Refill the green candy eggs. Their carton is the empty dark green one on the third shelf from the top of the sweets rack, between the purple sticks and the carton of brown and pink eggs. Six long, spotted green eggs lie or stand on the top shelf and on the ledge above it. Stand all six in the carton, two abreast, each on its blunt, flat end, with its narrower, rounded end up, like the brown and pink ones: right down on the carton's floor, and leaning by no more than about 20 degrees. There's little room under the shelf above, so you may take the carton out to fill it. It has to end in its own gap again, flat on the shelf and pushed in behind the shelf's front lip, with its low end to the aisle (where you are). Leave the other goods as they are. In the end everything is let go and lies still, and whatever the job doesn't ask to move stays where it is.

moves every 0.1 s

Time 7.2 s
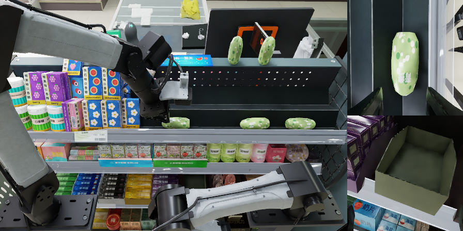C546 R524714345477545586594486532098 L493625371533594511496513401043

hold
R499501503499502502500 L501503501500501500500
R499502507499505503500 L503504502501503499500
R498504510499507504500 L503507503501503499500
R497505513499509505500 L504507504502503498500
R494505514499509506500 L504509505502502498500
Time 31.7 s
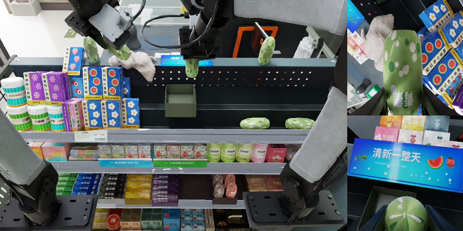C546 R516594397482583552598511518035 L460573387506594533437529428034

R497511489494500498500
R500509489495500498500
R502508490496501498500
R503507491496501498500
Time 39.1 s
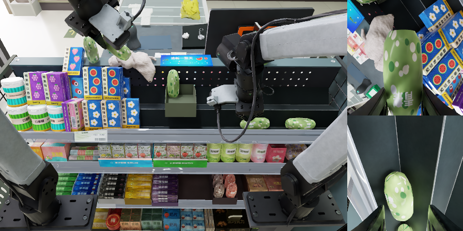C546 R554624374523596516506482598041 L460573387506594533437529428034

R508500493497494498500
R506498494498496499500
R504496495498497500500
R503496495
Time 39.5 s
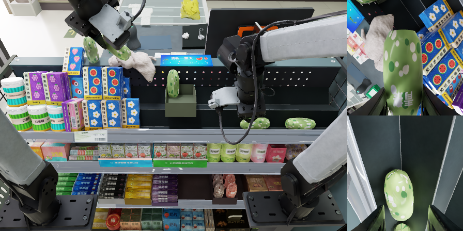C546 R555625373524596517503482598041 L460573387506594533437529428034

R503496494
R503496494
R503497494
R502499494
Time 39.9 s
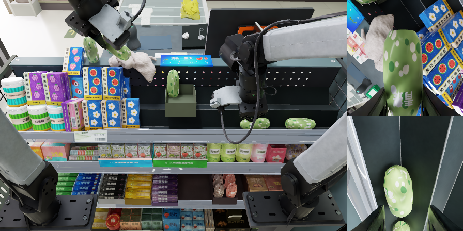C546 R556624373524596517502482598041 L460573387506594533437529428034

R501501495
R500501496
R499501497
hold
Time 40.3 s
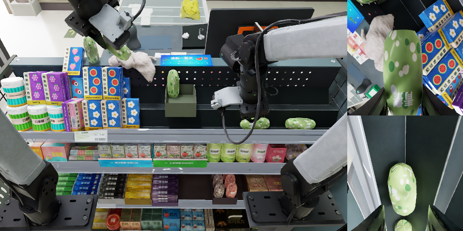C546 R556624372524596515501484599041 L460573387506594533437529428034

hold
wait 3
R500502502502499498500
R500504503503498495500
R499508504503498495500
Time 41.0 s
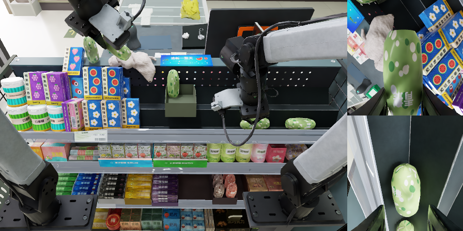C546 R557625371524596515501485599041 L460573387506594533437529428034

R497511506503497495500
R498515508503498497500
R499519509502499498500
R499519509
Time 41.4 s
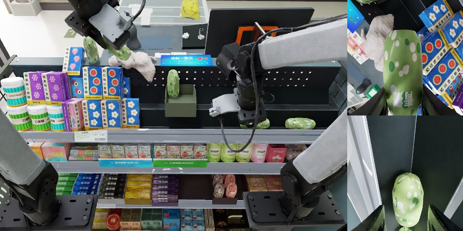C546 R556628371526595516498484599041 L460573387506594533437529428034

R499519510
R500517509501500498500
R500516508
R501512506
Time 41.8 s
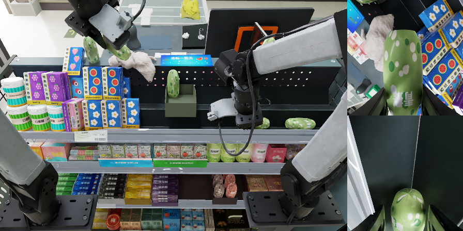C546 R555633372526595516498484599041 L460573387506594533437529428034

R502510504500500498500
R502506503500500498495
R502505503500500497495
R502504502500500498492
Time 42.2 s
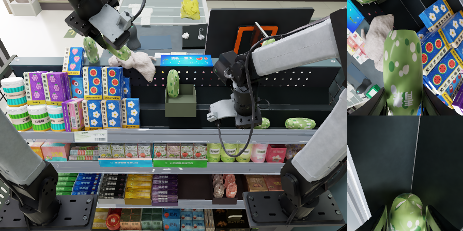C546 R555635373526595517498483599036 L460573387506594533437529428034

R502504502500500498492
R502504501499500498492
R502504500499499498492
R502504500499500498495
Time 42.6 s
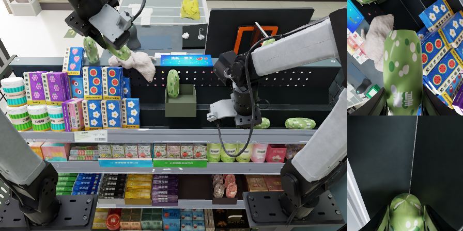C546 R555635373527595517498483598033 L460573387506594533437529428034

R502504500499500498495
R504494493497500497506
R506483487495501496500
R503474489497502499500
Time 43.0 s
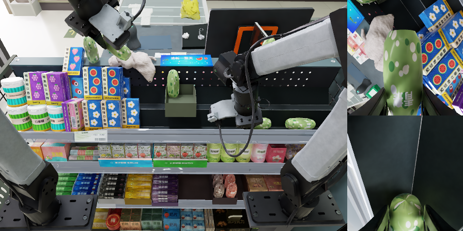C546 R556634372529595515497485599033 L460573387506594533437529428034

R499465494501504502500
R491460504508508508500
R485460510511512512500
R481463510512515515500
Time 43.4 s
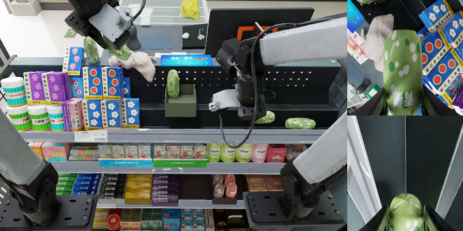C546 R556625372525595518505480598033 L460573387506594533437529428034

R479464509513517517500
R477465510513519519500
R475465511514520520500
R473466514514521520500
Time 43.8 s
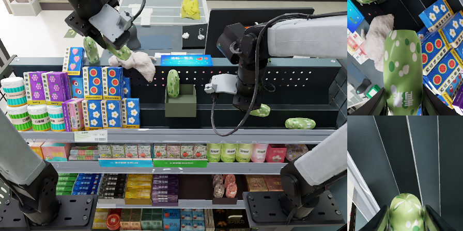C546 R552617375517596524522473594033 L460573387506594533437529428034

R472467515515521521500
R472467517515521521500
R471466520516521522500
R469464523517521522500
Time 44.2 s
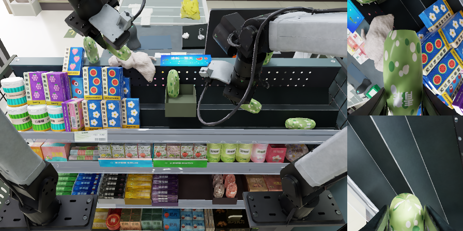C546 R545611377508595532545468584033 L460573387506594533437529428034

R468463524518521523500
R468462525519522523500
R469461525519522523500
R470460526520522523500
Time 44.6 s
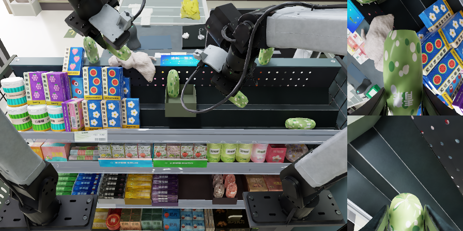C546 R538606381500591542564468570033 L460573387506594533437529428034

R471459528520523523500
R471458528520523523500
R471457529520523523500
R471459529520523523500
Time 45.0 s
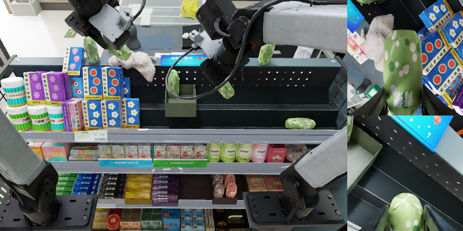C546 R532599386495584554581472552033 L460573387506594533437529428034

R472460528520523523500
R472462527520524523500
R472462526520524523500
R473470522520524524500
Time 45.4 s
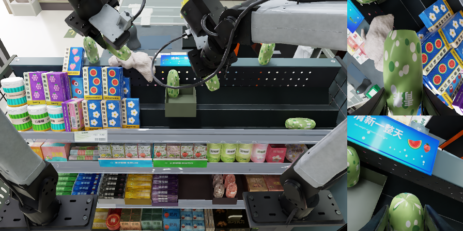C546 R525594390494576565592479533033 L460573387506594533437529428034

R476477517520522523500
R482480513517518520500
R487487510515516516500
R490490509512514514500
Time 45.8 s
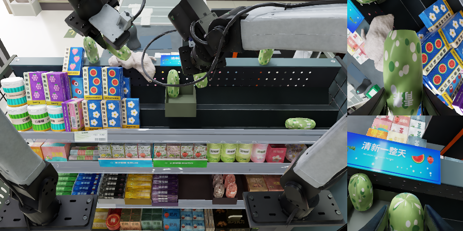C546 R520593391495568574598489517033 L460573387506594533437529428034

R490492507511512512500
R491493506511510512500
R491492505511509511500
R491493505510509511500
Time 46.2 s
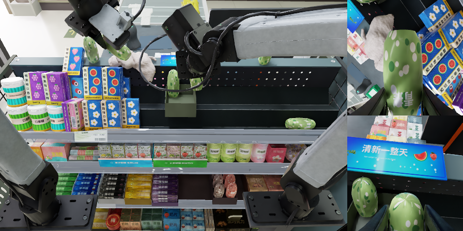C546 R518596391497564577599494509033 L460573387506594533437529428034

R491490505509508510500
R493490505508506509500
R496490505507505507500
R496490505506504506500
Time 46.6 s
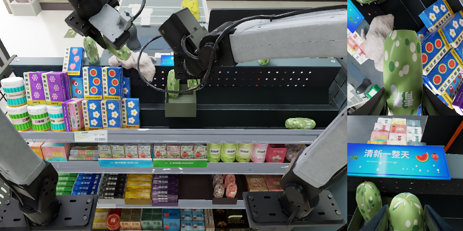C546 R517596391498561579600497505033 L460573387506594533437529428034

R496490504505503505500
R496490504505502505500
R497490504504502504500
R498492503503501503500
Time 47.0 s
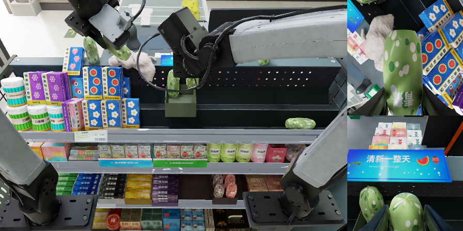C546 R517595392497559581600500503033 L460573387506594533437529428034

R499494502
R499495501
R499496500
R500497500
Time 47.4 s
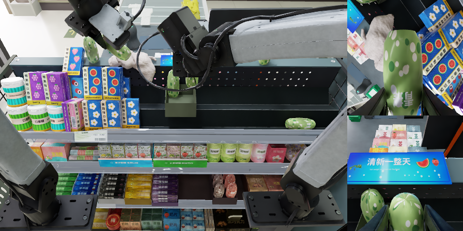C546 R517594392497558581600501503033 L460573387506594533437529428034

R500497500
R500497500
R500497500
R500497500
R500497500
R500497500
R500497500
R500498500
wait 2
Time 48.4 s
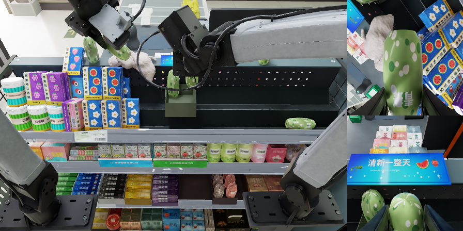C546 R517594392497558582600501503033 L460573387506594533437529428034

hold
R496501506501500501500
R492502511
R489505517
R487510520501499501500
R491519519
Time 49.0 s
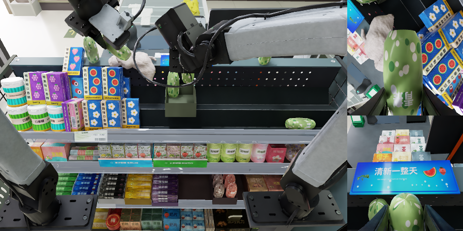C546 R514593396496556583600503503033 L460573387506594533437529428034

R493524516
R495528511
R497534507
R500538502
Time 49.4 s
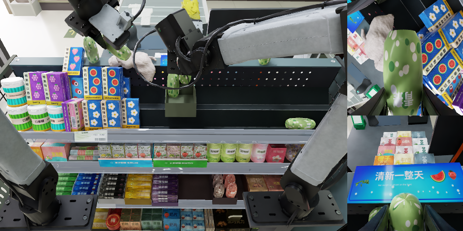C546 R513597399495554584600504503033 L460573387506594533437529428034

R501539500497500498500
R501535499497500498500
R502533499497500498500
R502529498497499498500
